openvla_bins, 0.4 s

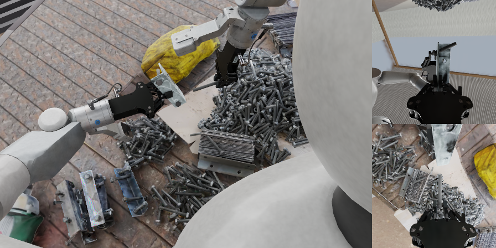R 81 -106 748, -21 50 84, -21 -86 46, 14. L -43 -72 728, 93 -31 18, -36 -82 44, 3. Camera 811, 0 -56 -83

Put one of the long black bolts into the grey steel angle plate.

119 132 122 128 124 113 0 128 128 128 128 128 128 0
